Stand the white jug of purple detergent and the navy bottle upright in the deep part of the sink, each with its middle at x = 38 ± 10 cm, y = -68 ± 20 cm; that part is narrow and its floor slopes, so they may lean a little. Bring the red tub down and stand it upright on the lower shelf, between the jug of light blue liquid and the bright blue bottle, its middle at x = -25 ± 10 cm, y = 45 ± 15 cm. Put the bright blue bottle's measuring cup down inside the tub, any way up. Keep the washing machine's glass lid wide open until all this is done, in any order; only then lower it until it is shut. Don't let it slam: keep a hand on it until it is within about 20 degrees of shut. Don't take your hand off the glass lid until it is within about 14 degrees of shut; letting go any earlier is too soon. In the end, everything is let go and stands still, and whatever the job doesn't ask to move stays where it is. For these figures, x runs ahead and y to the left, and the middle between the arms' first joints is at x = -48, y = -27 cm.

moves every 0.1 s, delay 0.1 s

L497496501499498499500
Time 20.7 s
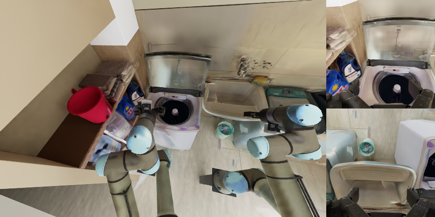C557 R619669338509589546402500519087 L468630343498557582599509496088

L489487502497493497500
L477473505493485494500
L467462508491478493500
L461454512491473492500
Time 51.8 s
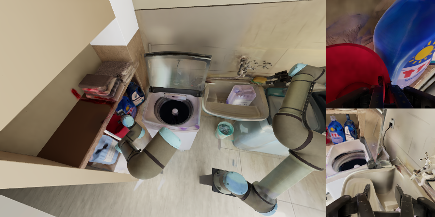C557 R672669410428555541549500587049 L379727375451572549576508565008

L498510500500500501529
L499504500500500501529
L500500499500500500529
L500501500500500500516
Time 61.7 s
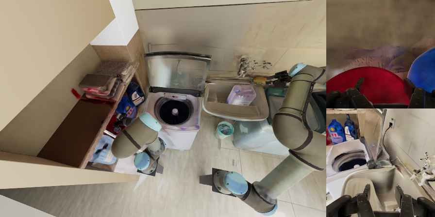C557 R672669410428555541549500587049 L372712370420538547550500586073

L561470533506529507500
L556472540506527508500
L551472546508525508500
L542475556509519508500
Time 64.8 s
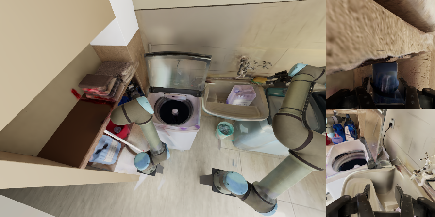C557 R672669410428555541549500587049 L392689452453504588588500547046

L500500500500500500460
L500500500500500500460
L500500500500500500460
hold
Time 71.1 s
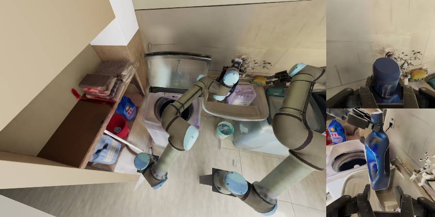C557 R672669410428555541549500587049 L618657437548542577585500447046

hold
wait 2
L503504504
L505508508
L511516517499501500490
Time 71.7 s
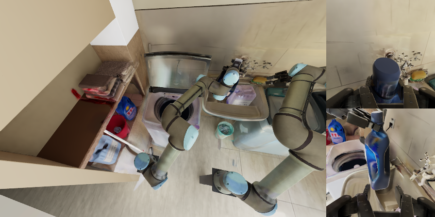C557 R672669410428555541549500587049 L619657438548541577585500447046

L514523523
L520531532499502500490
L523538536500502501490
L520552534
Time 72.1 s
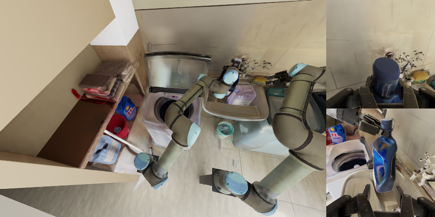C557 R672669410428555541549500587049 L625665448550542576584500446046

L516560526499501501490
L509570515
L506571509
L502574504
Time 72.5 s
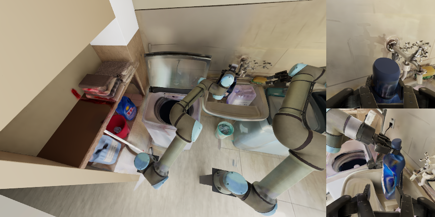C557 R672669410428555541549500587049 L630687455550542576583500445046

L502574504
L502574504
L503574504
L501562503
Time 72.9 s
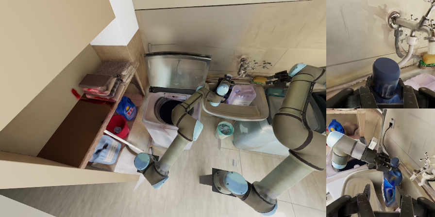C557 R672669410428555541549500587049 L630712456550542576584500445046

L500549502
L500532501
L500526500
L501516505
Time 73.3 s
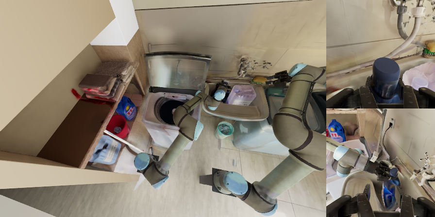C557 R672669410428555541549500587049 L631725457550542576584500445046

L502510510498500500490
L503507516497500500490
L503507518496500499490
L503508517496500499490
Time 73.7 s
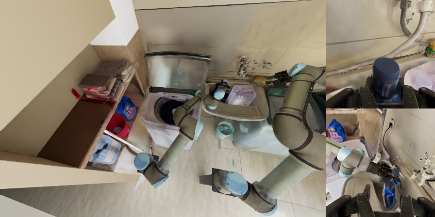C557 R672669410428555541549500587049 L632727462550544575583498445046

L503508515497500499490
L502506508498500500526
L501505503499500501526
L500505500499500501526
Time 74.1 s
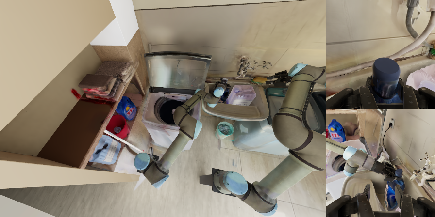C557 R672669410428555541549500587049 L632727465551545574583496445053

L500506500499500501519
L500508500499500501506
L500509499
L500509499
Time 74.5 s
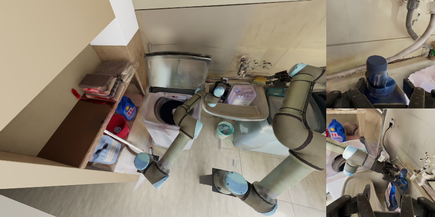C557 R672669410428555541549500587049 L632727466551545574584496445072

L500507499
L500505500
L500503500
hold
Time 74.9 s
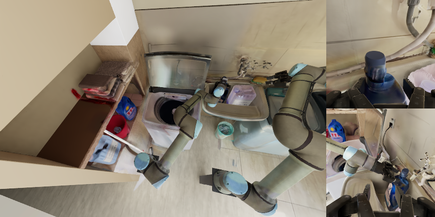C557 R672669410428555541549500587049 L632729465550546574584496445072

hold
hold
L493491490
L486483481
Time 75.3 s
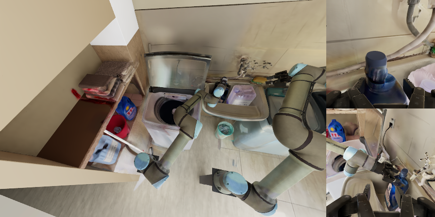C557 R672669410428555541549500587049 L632729465550546573584496445072

L474469467
L468462461
L458459453
L454458452500499501500
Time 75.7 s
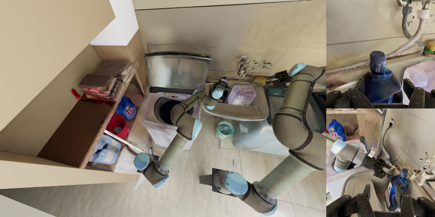C557 R672669410428555541549500587049 L621719451550546573584497445072

L451458450
L451458451501498501500
L451459450501499501500
L449459451
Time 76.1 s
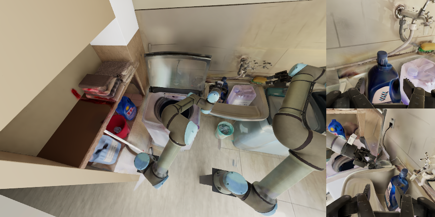C557 R672669410428555541549500587049 L603705433548547574585498447072

L447460452500499501500
L444461454500498501500
R488500508500499501500 L442463456
R475501515500498502500 L439465457500497501500
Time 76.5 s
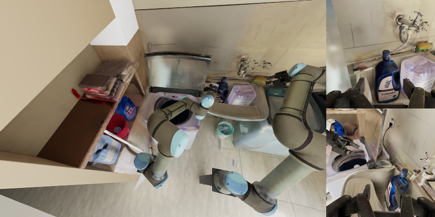C557 R672669411427555541549500587049 L584691415546548575585500448072

R454501528500497504500 L438467458
R443501535500497505500 L436467458499497500500
R435501540500497506495 L435468459499497500500
R436501539500497507495 L434468460499497500500
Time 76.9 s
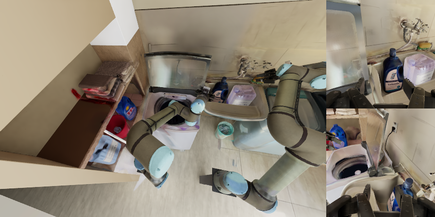C557 R653670422423551538546503589049 L561680400543549576587500451072

R436501539499497507494 L434469460499497501500
R436501540499497507500 L434469460499497501500
R436504540499497506500 L435469460499497501500
R436504540500497506500 L435470460499497500500
